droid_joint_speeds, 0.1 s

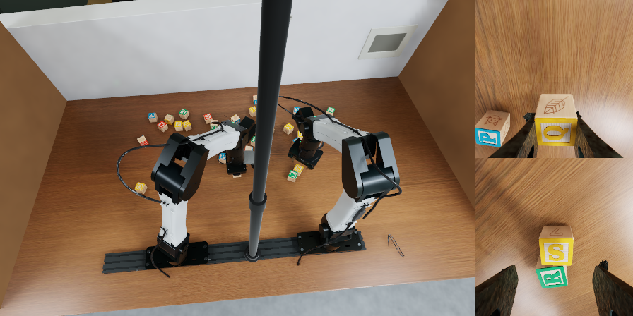R joints 8 95 57 -49 -1 47, 283 -209 69, 4 1 -100, -63 -77 -4, 53. L joints -38 112 76 -53 0 52, 282 33 53, 1 0 -100, -100 -1 -1, 29. Camera -172 47 920, 51 -2 -86, -8 -100 -2

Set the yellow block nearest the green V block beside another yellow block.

[0.01, 0.03, 0.03, -0.04, 0.02, 0.03, 0.48, -0.03, 0.08, -0.12, 0.23, 0.00, -0.02, 0.81]
